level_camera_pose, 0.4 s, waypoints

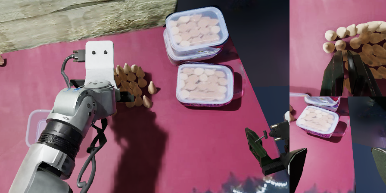R 213 603 185, -21 60 77, 96 -1 27, 82. L -78 712 306, -1 85 53, 100 0 2, 7. Camera 746, 0 93 37, 100 0 0
R553651296479560577596499527082 L480678326499585553600500502007

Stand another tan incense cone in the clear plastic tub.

L481677327499584554600500501000
